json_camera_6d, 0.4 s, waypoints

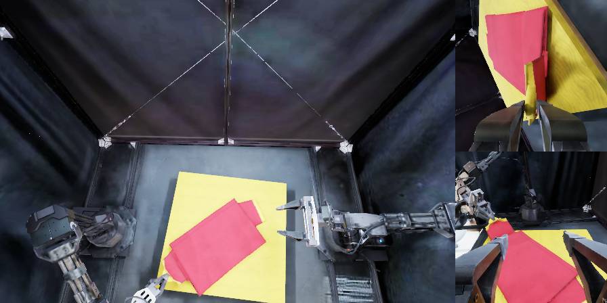R 164 216 814, -100 -5 -3, 3 -88 47, 63. L -207 423 867, 52 -25 82, -51 67 53, 11. Camera 1137, 2 -44 -90
{"right": {"position": [0.164, 0.216, 0.814], "rotation": [0.045, -0.469, -0.882, 0.027, -0.882, 0.471], "gripper": 0.063}, "left": {"position": [-0.207, 0.423, 0.867], "rotation": [0.684, 0.696, -0.219, -0.513, 0.672, 0.534], "gripper": 0.011}}

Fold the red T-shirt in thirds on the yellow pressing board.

{"right": {"position": [0.163, 0.216, 0.814], "rotation": [0.045, -0.469, -0.882, 0.027, -0.882, 0.471], "gripper": 0.063}, "left": {"position": [-0.218, 0.443, 0.897], "rotation": [0.696, 0.687, -0.207, -0.464, 0.651, 0.601], "gripper": 0.000}}
